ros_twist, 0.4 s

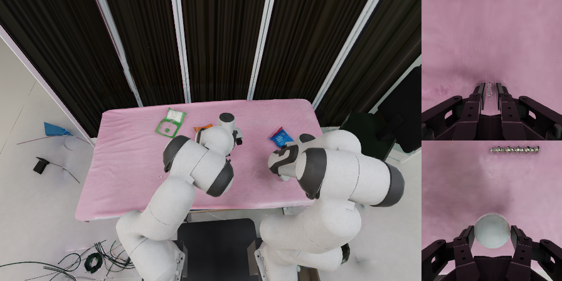R 362 -358 72, 0 0 -100, -1 -100 0, 51. L 525 -52 20, 0 -1 -100, -98 -22 0, 17. Camera -115 37 1153, 54 -1 -84, -3 -100 -1

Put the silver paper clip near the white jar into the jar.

right_twist: {linear: {x: 0.000, y: 0.000, z: 0.000}, angular: {x: 0.00, y: 0.00, z: 0.00}}
right_gripper: {position: 0.011}
left_twist: {linear: {x: -0.006, y: 0.013, z: 0.048}, angular: {x: 0.00, y: 0.01, z: -0.02}}
left_gripper: {position: 0.000}
